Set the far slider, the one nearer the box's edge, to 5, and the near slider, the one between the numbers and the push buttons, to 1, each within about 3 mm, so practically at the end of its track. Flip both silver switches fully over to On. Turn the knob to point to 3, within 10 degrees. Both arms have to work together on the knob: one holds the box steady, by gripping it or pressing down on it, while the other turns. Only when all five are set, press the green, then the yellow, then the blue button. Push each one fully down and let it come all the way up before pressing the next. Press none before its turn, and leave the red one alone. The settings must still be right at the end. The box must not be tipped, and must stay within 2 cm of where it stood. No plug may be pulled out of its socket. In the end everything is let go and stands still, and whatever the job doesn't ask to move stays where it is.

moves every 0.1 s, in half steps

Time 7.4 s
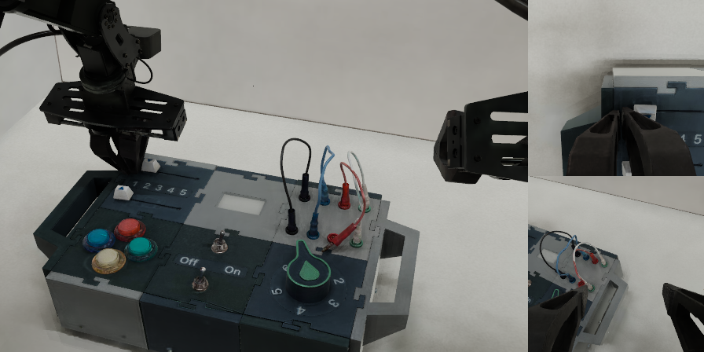C538 R544574358476561575597514519067 L463612402506598521597500474000

R431504514473482508500 L566484497
R426512508466482505500 L564482495
R424514506464482503500 L564484493
R426518502461482497500 L564484493
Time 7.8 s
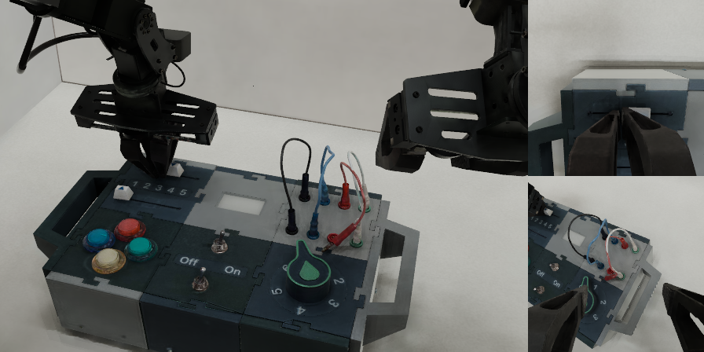C538 R532576359468575558594522525067 L472612400505598521597500474000

R429520498459484496500 L562484494
R435524495458486490500 L544484498
R436524493458490488500 L529484502
R442528490459492483500 L497466505
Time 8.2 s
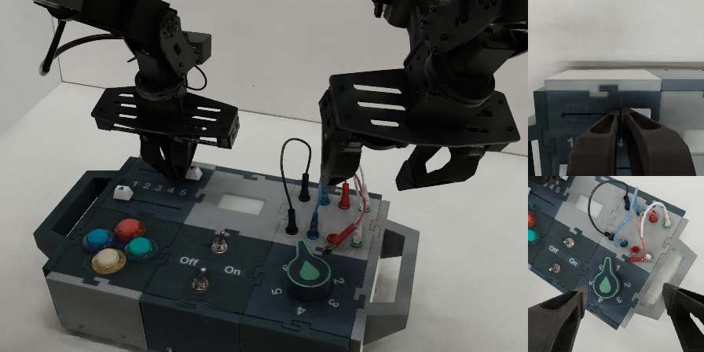C538 R521582358469589534594523524067 L476612399505598521596501474000

R448528489463494481500 L477446507505500495500
R458530490466496476500 L458428486505498495500
R462530489470498474500 L443416465505496495500
R468530490474500473500 L432430445506498497500
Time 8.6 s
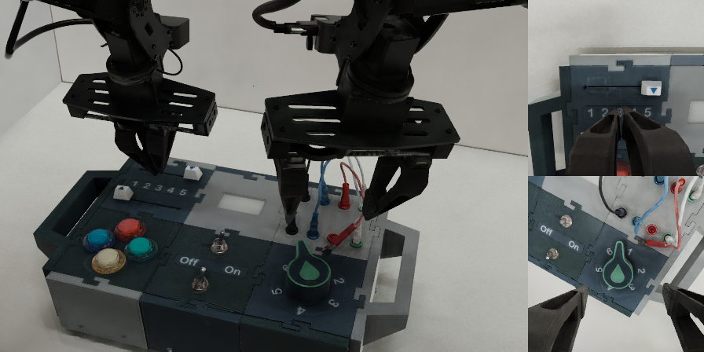C538 R514588356481597515596516521067 L471606395506598521596500473000

R471528492478502475500 L430450431506498497500
R479524491483502478500 L437472436506498497500
R481522493487502480500 L444484445506498497500
R491518493492500487500 L463502469504498497500
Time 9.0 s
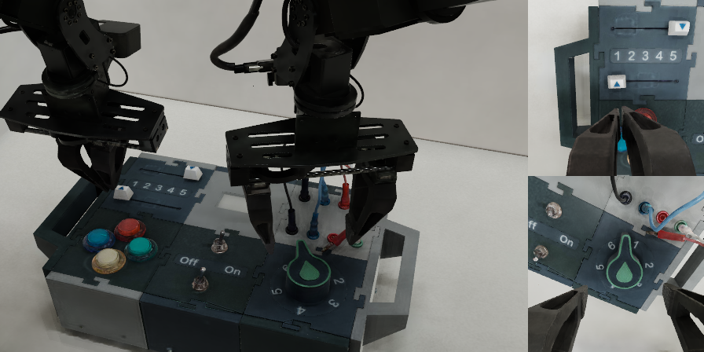C538 R510594354495600502598504518067 L460602383506598521596500473000

R497516492497500492500 L482516488500498500500
R499506496 L494512499
L496502503
R500494498 L496498503
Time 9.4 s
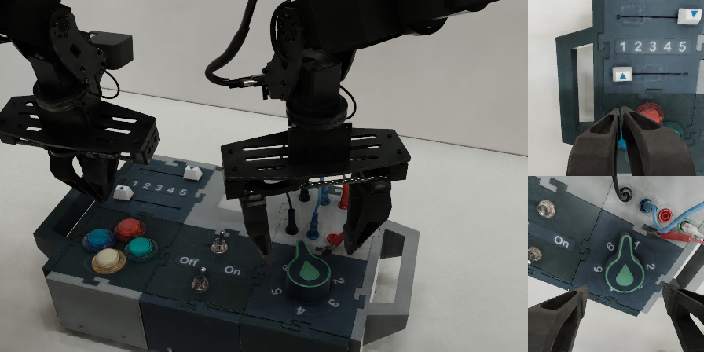C538 R510597354499600500598501518067 L458604381506598521596500473000

R500494498 L496496503
R497494496 L496496503
R497492496 L497496505
R499494496 L497496505
R498492498 L497496505
R499494496 L497496505
R499494496 L499496504
R499494496 L496496503
R497492496 L496496503
R499494496 L496496503
R500492498 L497496505
R500494498 L497496505
R499494496 L497496505
R500494498 L497496505
R500492498 L497496505
R501508496 L497518505
R501522496502498502500 L495538509502500500500
R503536494 L495550507
R504536497 L495546509
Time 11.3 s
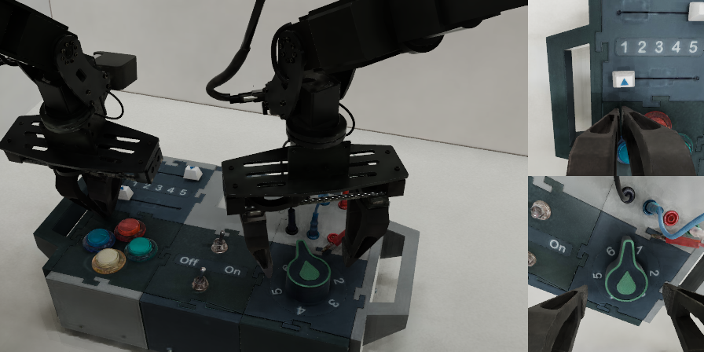C538 R510602354498600501598502518067 L458611381506598521596500473000

R506534497500498500487 L489538493496500503500
R504530499500498500487 L487532482490498503500
R504518499500498500468 L487526482490498503500
R506506499500500500475 L485526482490498503500
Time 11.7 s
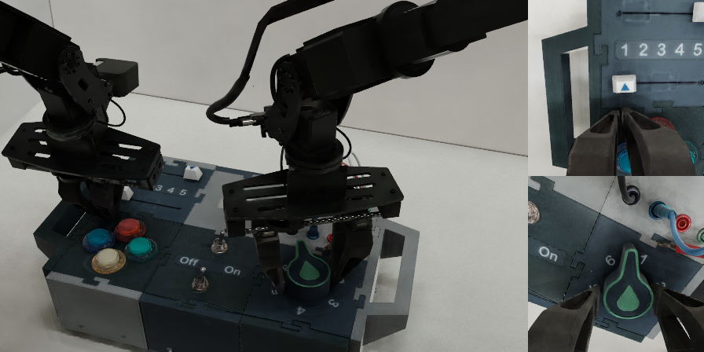C538 R510607354498600500598502519043 L459612382507597522596500473000

R506498499502500500486 L487526482490498503500
R502496498502500502489 L485526482490498503500
R502496498502500502489 L485526482490498503500
R504496499502500502489 L486526484493498505500
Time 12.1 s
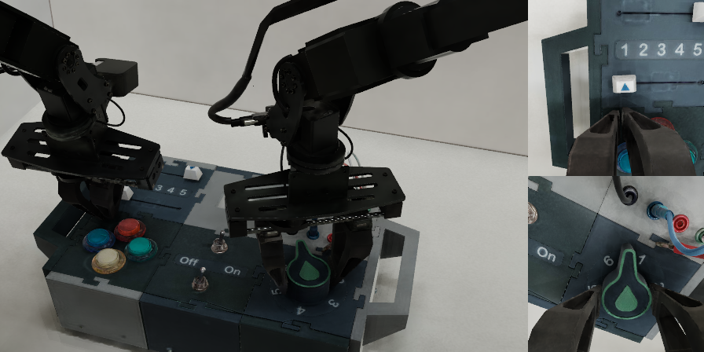C538 R510607354498600501598502519041 L459612382507597522596499473000

R502498498500522500490 L485526482491498505500
R502498498500542500490 L487526482491498505500
R502496498500562500490 L485526482490498503500
R500496500500574502490 L488526484490500503500
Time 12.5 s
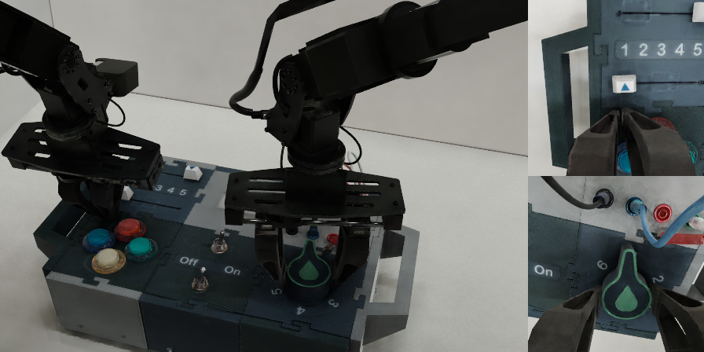C538 R510607354498600501600502496041 L459612382507597522596499473000

R500496502500584500490 L488526484492498503500
R500496502502590500490 L485526482491498505500
R502498502502596500490 L485526482491498505500
R500498500502600500490 L487526482491498505500
